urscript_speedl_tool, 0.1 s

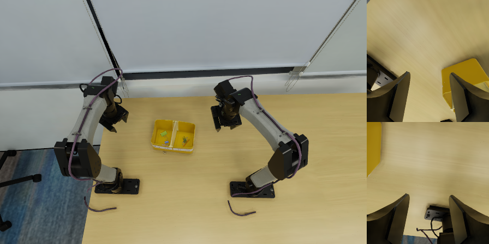R 188 818 419, -5 98 21, 98 1 19, 60. L -290 819 432, -16 98 11, 59 1 81, 59. Camera 989, 0 88 48, 100 0 0

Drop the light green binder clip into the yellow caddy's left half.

halt
